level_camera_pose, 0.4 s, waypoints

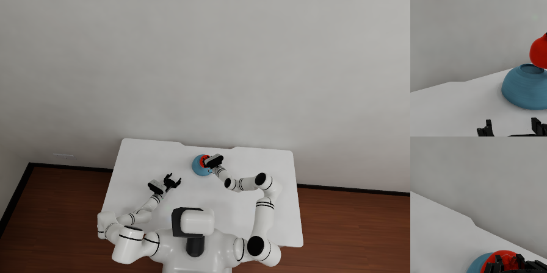R 24 1300 597, -39 61 69, 87 -1 50, 25. L -167 1389 511, 43 44 79, 88 0 -48, 61. Camera 1471, 1 87 50, 100 -1 0
R506825399461561569587499550025 L458847378543544579588500452061

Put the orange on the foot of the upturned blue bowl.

R503826405460561568586500551000 L458847378543544579588500452062
